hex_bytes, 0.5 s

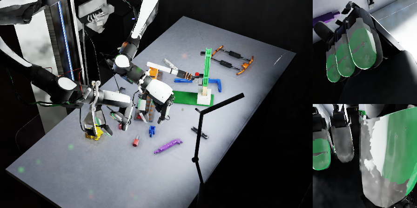R -131 909 805, 0 100 1, -90 0 -44, 32, tips 34 101 73, 35 44 78, 22 75 8, 38 73 -4, 53 71 -16. L -13 992 926, -16 69 -70, 98 2 -19, 33, tips 27 -102 79, 26 -44 81, 19 -74 16, 36 -73 4, 52 -73 -7. Camera 1044, 0 70 71, 100 0 0

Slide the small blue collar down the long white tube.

8008008008008008009CF8008008008008008008008008008008008008008008008528018817F2833857963800800800800800800800800800800800800800800800
